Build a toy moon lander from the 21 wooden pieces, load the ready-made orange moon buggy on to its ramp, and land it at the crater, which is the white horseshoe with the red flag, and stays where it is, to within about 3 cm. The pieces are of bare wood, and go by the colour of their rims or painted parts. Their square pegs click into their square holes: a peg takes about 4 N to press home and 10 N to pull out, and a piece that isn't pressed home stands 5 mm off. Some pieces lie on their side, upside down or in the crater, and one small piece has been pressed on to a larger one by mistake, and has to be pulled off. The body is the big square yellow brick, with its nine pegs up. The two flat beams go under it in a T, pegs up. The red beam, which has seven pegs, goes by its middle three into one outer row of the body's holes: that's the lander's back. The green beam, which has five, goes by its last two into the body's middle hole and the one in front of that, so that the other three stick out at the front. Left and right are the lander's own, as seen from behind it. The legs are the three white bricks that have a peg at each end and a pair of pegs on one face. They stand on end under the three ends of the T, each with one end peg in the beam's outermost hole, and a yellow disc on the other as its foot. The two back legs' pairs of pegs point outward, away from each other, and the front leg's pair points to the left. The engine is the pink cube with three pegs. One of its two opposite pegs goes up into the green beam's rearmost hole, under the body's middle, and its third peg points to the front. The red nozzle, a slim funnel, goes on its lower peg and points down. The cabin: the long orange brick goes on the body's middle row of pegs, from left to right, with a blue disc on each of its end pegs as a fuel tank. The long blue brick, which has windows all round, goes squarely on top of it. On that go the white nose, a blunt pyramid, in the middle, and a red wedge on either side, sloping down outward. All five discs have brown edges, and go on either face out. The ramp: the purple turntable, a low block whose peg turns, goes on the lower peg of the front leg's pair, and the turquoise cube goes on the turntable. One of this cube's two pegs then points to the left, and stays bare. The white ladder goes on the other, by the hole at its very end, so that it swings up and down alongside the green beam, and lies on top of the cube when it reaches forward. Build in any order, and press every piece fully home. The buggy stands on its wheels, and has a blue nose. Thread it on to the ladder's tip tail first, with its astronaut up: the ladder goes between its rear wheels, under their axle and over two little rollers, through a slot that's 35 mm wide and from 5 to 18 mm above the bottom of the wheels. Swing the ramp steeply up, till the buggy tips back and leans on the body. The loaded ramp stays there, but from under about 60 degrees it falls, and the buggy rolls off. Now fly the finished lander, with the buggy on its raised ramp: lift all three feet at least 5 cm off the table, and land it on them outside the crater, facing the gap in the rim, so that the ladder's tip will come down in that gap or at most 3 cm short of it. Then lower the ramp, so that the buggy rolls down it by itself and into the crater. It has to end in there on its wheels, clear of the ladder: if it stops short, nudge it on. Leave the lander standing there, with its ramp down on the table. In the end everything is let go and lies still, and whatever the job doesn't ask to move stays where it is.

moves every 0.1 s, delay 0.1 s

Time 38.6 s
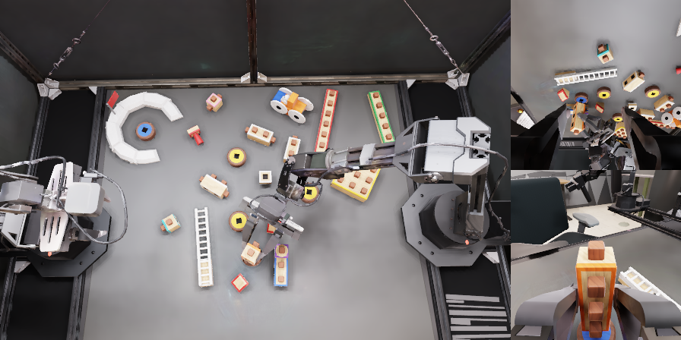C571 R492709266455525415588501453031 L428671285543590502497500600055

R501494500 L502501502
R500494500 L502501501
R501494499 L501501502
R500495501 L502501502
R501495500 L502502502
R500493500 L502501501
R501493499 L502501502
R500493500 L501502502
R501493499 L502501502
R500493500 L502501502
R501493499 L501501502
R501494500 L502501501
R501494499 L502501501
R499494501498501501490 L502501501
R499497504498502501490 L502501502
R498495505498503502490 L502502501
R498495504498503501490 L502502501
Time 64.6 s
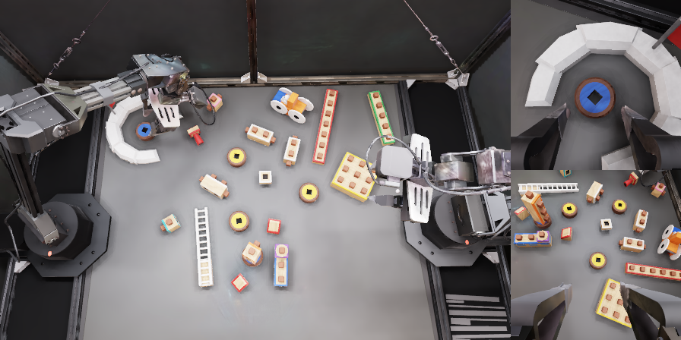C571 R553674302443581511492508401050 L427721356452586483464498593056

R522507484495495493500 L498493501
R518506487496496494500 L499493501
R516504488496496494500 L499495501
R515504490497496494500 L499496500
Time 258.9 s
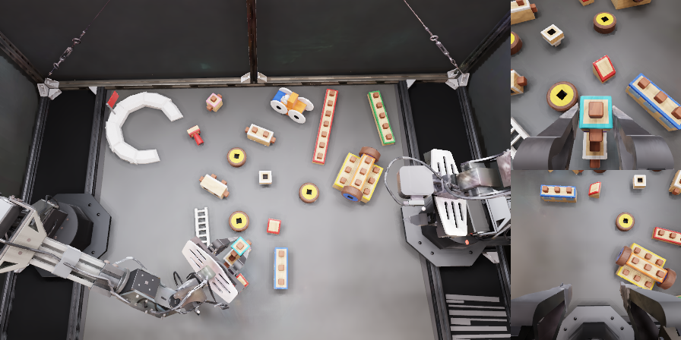C571 R569677293458591496504498400051 L490710274552569550572497430031

L501495501
L500496501
L500496500
L500495500
L500496501
L500495499
L501495500
L500496500
L501495500
L500496500
L500496500
L500496500500499500490
L500497500
L499498499500500501490
L499499498
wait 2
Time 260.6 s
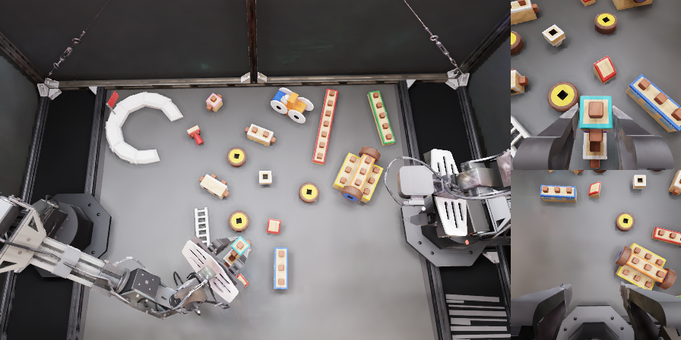C571 R569677293458591496504498400051 L490710274551570550572497431031

L500498499
L500498499
L501498499
hold
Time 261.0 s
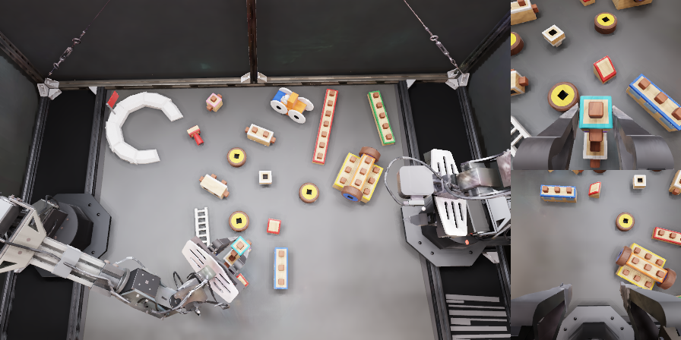C571 R569677293458591496504498400051 L490710274551570550572498430031

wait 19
L498501501501500500490
L496504503
L497504502
L496506502501500501490
L496506502
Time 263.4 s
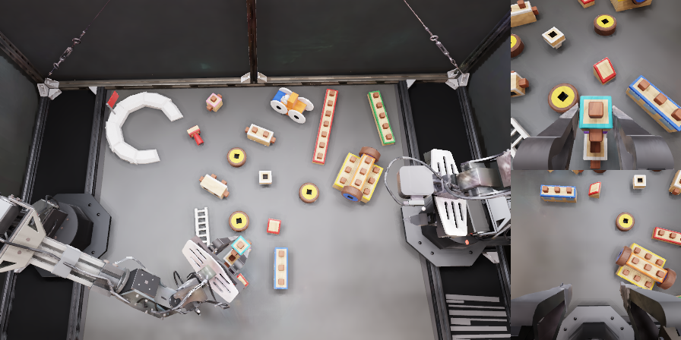C571 R569677293458591496504498400051 L490710274551569551571498430031

L497506501
L496506501
L496506502
L497505501
L496505502
L496506502
L496505502
L496506502
L497505500
L496505501
L496506502
L497505501
L497505501
L497506501
L496506502
L497505501
L496505502
L497506501
L495506502
L497506500
L499505499500499501490
L499506499
L498507499501499502490
L498508499
L499507498
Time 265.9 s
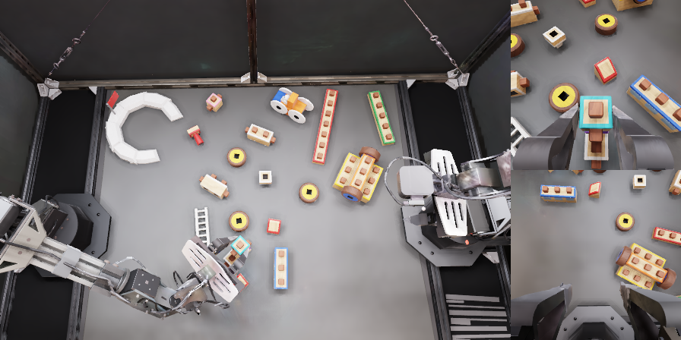C571 R569677293458591496504498400051 L489710274551569551572499430031

L500504499
L500505498
L500504497
L499505499
L499505499
L499505499
L499505499
L499505499
L499505499
L499505498
L498505499
L499505499
L499505499
L497508500
L494510502501499503490
L494510502
L495513501
L497514500
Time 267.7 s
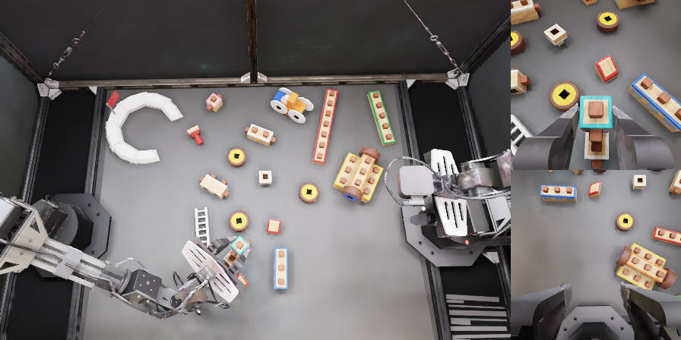C571 R569677293458591496504498400051 L489711274550570552573499431031

L497515500
L496516501
L496514500
L495512502
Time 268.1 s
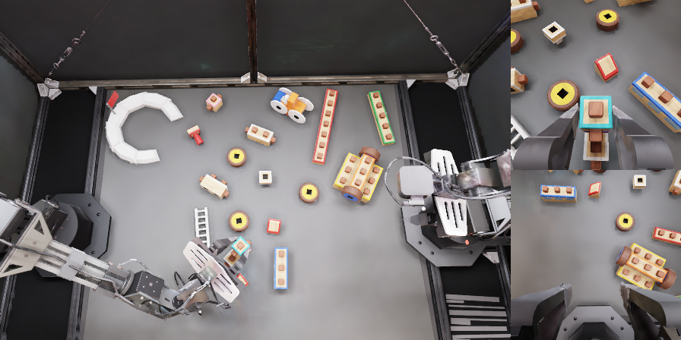C571 R569677293458591496504498400051 L490713274550570552572499431031

L495510502
L496508501
L495509502
L495509502
L496508501
L496508502
L495509501
L496508502
L495508501
L496508502
L496507501
